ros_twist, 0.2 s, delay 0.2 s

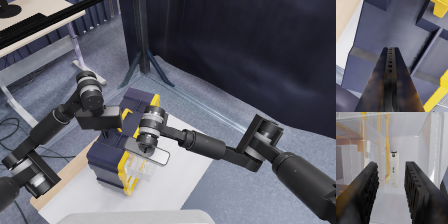R 423 23 316, 34 5 -94, -36 -91 -18, 24. L 503 178 351, 1 0 -100, 2 -100 0, 0. Camera 8 -25 1102, 62 -4 -78, -4 -100 2

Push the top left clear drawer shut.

right_twist: {linear: {x: -0.020, y: -0.054, z: 0.006}, angular: {x: 0.26, y: 0.19, z: 0.04}}
right_gripper: {position: 0.015}
left_twist: {linear: {x: 0.000, y: 0.000, z: 0.000}, angular: {x: 0.00, y: 0.00, z: 0.00}}
left_gripper: {position: 0.000}
